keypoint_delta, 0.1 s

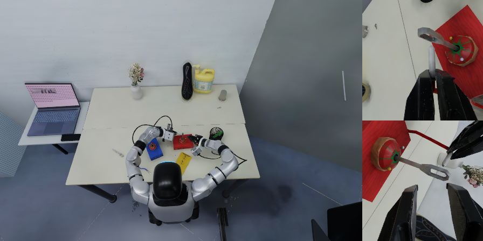R 37 1072 550, -76 41 50, -44 -90 6, 24. L -51 1076 587, 77 58 28, -21 63 -74, 5. Camera 1213, -1 84 54, 100 1 0

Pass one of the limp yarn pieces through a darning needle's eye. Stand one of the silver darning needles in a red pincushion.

R494503490498487508513492519 L500500500502497503499504496
